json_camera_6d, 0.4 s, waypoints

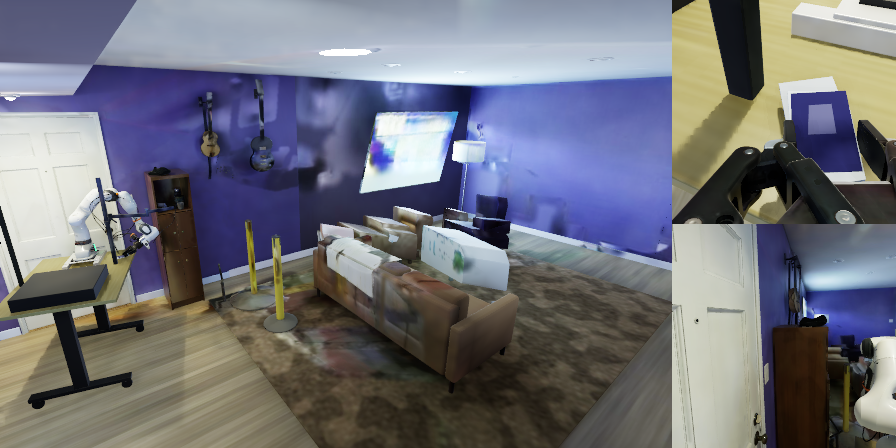R -1890 276 3146, -62 63 -46, -71 -21 67, 50. Camera 1035, 0 -95 -31
{"arm": {"position": [-1.890, 0.276, 3.146], "rotation": [-0.321, -0.747, -0.583, -0.713, -0.214, 0.667], "gripper": 0.050}}

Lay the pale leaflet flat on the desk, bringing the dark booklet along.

{"arm": {"position": [-1.883, 0.294, 3.151], "rotation": [-0.327, -0.734, -0.595, -0.723, -0.211, 0.658], "gripper": 0.040}}
